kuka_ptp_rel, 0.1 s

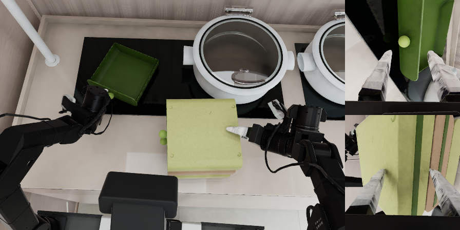R joints -4 83 -62 35 50 16, 287 -225 206, 35 73 -58, 5 -63 -77, 72. L joints -27 106 -54 -11 22 -92, 410 196 88, 72 4 -69, 67 -28 68, 55. Camera 54 -50 885, 37 1 -93, 7 -100 2

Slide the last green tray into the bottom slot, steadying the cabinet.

L: PTP_REL {A1 0.02, A2 0.03, A3 0.12, A4 -0.26, A5 0.09, A6 0.00}
L: GRIP(56.3)
